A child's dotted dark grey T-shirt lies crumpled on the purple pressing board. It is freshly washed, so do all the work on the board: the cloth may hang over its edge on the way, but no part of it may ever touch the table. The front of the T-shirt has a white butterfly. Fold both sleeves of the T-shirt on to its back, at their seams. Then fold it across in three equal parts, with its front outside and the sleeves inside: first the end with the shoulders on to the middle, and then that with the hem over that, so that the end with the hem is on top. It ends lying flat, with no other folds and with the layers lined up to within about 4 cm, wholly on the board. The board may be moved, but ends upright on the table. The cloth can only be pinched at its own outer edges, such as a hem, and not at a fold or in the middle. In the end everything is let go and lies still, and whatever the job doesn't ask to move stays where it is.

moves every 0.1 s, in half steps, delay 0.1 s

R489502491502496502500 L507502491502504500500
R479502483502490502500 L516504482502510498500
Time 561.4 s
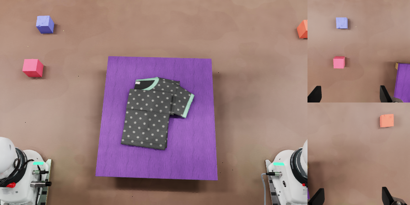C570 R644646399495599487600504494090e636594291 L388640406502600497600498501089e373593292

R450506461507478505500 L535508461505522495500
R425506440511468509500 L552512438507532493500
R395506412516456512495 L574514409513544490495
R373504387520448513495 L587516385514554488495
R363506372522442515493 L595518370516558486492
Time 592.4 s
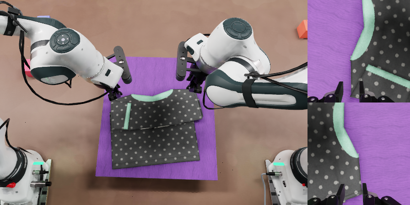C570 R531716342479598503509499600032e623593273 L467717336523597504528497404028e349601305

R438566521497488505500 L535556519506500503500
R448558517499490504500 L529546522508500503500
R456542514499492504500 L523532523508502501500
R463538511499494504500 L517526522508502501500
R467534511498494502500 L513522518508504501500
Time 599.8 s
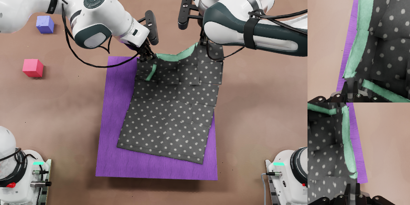C570 R543694373500600503521497598011e620594285 L498720375544590501510496401012e369617332

R501494494
R501494494
R503494494
R503496494
R503496494
R505496493
R505496495
R505496495
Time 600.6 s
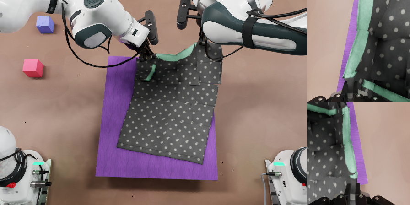C570 R542694373500600503521497598011e620594286 L498721375544590501510496401012e369617332

R506498497
R506500497
R506502497
R506504497
R504504497
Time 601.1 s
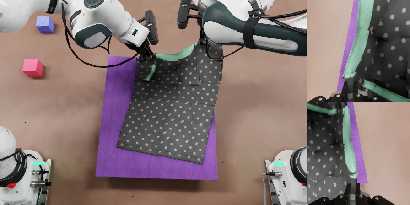C570 R542693373500600503521497598011e620594285 L498721375544590501510496401012e369617332

hold
hold
hold
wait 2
R493518511501500504490 L491506507500500502490
R489536520501500506490 L482514517501500506490
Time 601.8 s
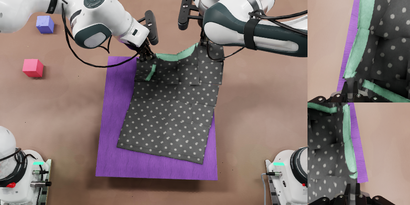C570 R543693373501600503521496598011e620594285 L498721375543590501510496401012e369617332

R484556531501500510490 L473520526501498508490
R479572535500500512490 L467524537501498510490
R467582539498498512490 L460524544501498510490
R457586538496498513490 L456522545504500512490
R446584536494498513490 L451520541503500510490
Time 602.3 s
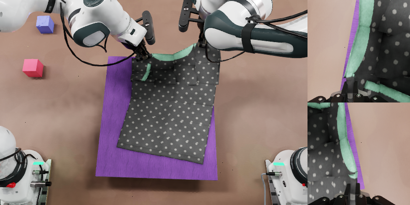C570 R542701377496600506522495597011e619595287 L493725379539592501510496401012e369617333

R440582535494496513490 L446518536503500510490
R436578533496496513490 L442516534503500510490
R432574534496496515490 L438516533504500512490
R428574534496496515490 L438516531504500512490
R428574534496498515490 L439516529504500514490
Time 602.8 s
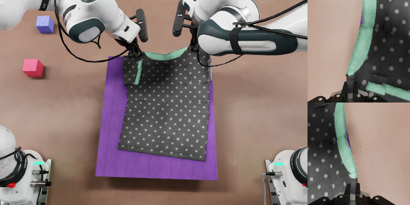C570 R535714381490599507522496597011e616598296 L484728384533594501510497401012e367618333

R434578534496498515490 L445514528504500514490
R440582535494498517490 L453512527504500516490
R458580530494498517490 L469508527504500516490
R472578528494498517490 L484504527506500515490
R479556523494498513490 L493500525508500511490
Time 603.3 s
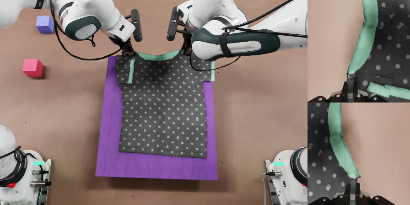C570 R529726384483598507522497597011e612603305 L476731386527596499510497401012e365618333

R482536517495498511490 L497498521507500509490
R481520511495498509490 L497498519507498507490
R481510507495498509490 L493498519505498507490
R481508507495498507490 L493498519505496505490
R480508505495498507490 L492496517505496505490
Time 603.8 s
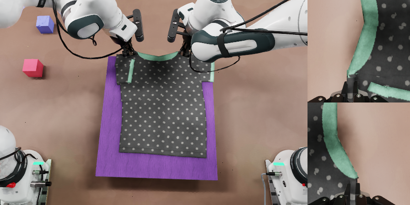C570 R529730386481598507522498597011e611605309 L477732387524597500509498400012e367618333

R483510506495498507490 L494496515505498503490
R485510506497500505490 L495498509
R489508508 L499498504
R493506505
R494502503
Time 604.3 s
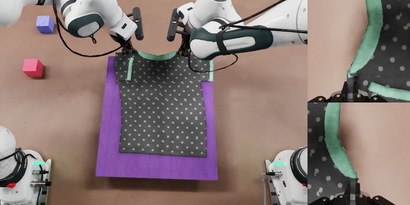C570 R527731386478597505522500598011e611606310 L476731389523597502509500400012e368617332

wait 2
R504496497
R504498497
R504498497
R504498497
R504498497
R504498497
R504498497
R504498497
R504498497
R504498497
R504498497
R504498497
R504498497500500500518
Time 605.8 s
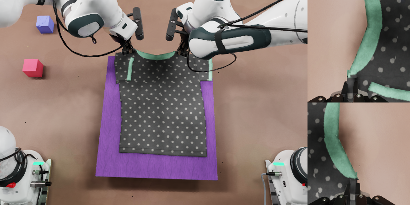C570 R526732387478597504522501598011e611607311 L476731389522597502510500401012e368617332

R504498497500500500518
R504498497500500500518
R504498497500500500507
R504498497
R504498497
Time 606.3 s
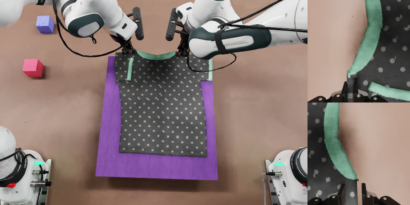C570 R526732387478597505522500598029e611607311 L476731389522597502510500401012e368617332

R504498497
R504500497
hold
hold
hold
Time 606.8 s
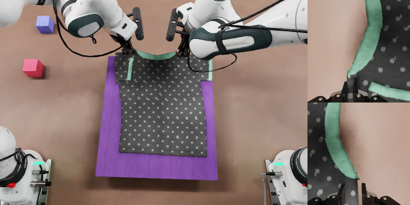C570 R526731386478597505522500598029e611606310 L476731389522597502510500401012e368617332

R500476502
R500452502
R508428497
R517412490500498498500
R524420484501470494500
R532434481503442492500
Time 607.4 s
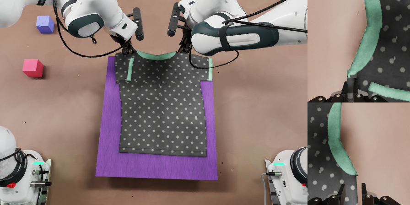C570 R528723387478597506521499598029e613603306 L476731389523597502510500401012e368617333

R539452476503422490500
R543462478505416489500
R547466477505412489500
R549466475505412489500
R551464473504412487500
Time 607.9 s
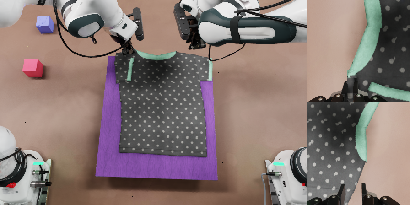C570 R536713383484599500473495596029e617599300 L476731389523597502510500400012e368617333

R553460472506412487500
R553458472506410487500
R555458474508410487500
R559458476508410487500
R561460477510410484500
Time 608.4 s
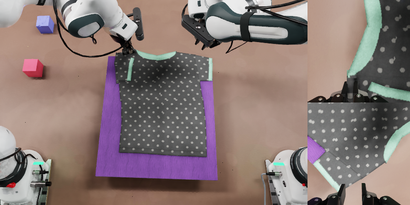C570 R545707378491600496425496566029e620596293 L476731389523597502510500401012e368617333

R556464482510420486500
R551468487510430486500
R537478493507454489500
R526486500505474491500
R517494506503486494500
